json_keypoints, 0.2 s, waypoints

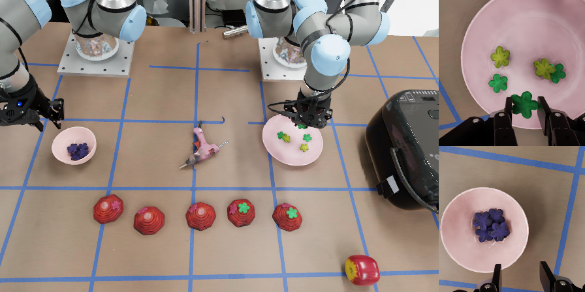R 417 -400 121, 0 0 -100, 18 -98 0, 43. L 370 329 91, -8 13 -99, -31 -95 -10, 30. Camera 857 11 802, -49 7 -87, 2 100 7
{"right": {"points": [417.1, -399.5, 241.2, 411.5, -368.9, 121.1, 422.8, -430.8, 121.3]}, "left": {"points": [379.9, 313.4, 209.5, 362.4, 305.1, 88.5, 377.8, 352.3, 93.3]}}

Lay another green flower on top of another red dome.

{"right": {"points": [417.0, -399.7, 241.2, 411.5, -368.6, 121.1, 422.8, -431.2, 121.3]}, "left": {"points": [457.1, 269.1, 222.7, 447.4, 273.4, 102.7, 454.6, 292.4, 104.6]}}
